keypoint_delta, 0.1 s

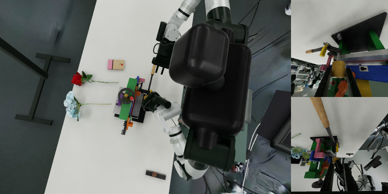R 84 1062 395, -23 72 -65, 95 3 -31, 21. L 11 1088 241, -38 80 46, -67 10 -73, 34. Camera 1250, 0 97 22, 100 0 0

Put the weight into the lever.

R500500500496500501505500498 L501502501523497525477504474
